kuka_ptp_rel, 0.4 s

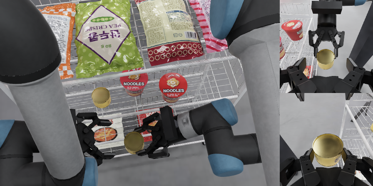R joints -184 -12 126 -200 -34 -95, 372 61 -234, 2 82 -57, 100 -3 0, 58. L joints -185 -21 131 -208 -147 81, 370 144 -151, 0 -84 -54, -100 0 0, 85. Camera 129 101 594, 44 -8 -89, -17 -99 0

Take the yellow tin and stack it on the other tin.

R: PTP_REL {A1 -0.07, A2 0.34, A3 -0.10, A4 -0.50, A5 0.24, A6 0.39}
R: GRIP(18.4)
L: GRIP(85.0)
